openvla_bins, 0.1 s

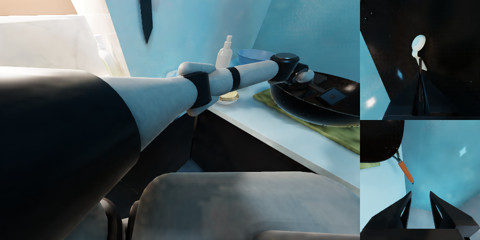R 596 -60 163, 86 -27 44, 4 -82 -57, 41. L 488 -91 439, 68 40 62, -70 62 36, 5. Base. Camera 311, 0 -70 -72

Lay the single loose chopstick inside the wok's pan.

128 128 128 128 128 128 119 129 129 129 127 127 128 0 128 128 128
